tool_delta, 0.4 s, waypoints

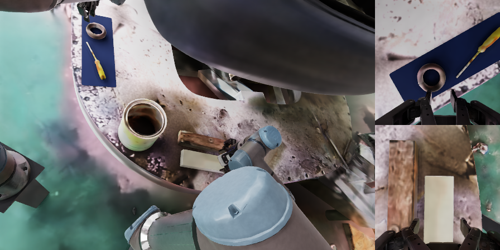R 494 781 257, 0 100 0, -5 0 -100, 81. L -147 743 821, -1 100 -1, -33 -1 -94, 40. Camera 847, 35 83 43, 92 -39 0

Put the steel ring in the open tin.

R500500500 L521506585500500500500
